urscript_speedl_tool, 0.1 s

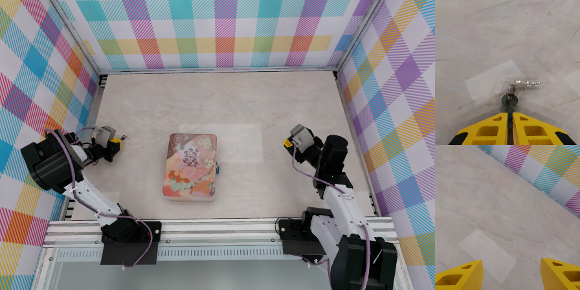R 256 759 419, -39 38 84, 76 -39 52, 44. L -426 900 477, 43 55 72, 86 -1 -51, 4. Camera 913, -1 89 45, 100 1 0

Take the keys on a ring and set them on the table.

speedl(in_tool([0.000, 0.000, 0.000, 0.00, 0.00, 0.00]), a=5) # right
rq_move(133) # right
speedl(in_tool([0.000, 0.000, 0.000, 0.00, 0.00, 0.00]), a=5) # left
rq_move(255) # left
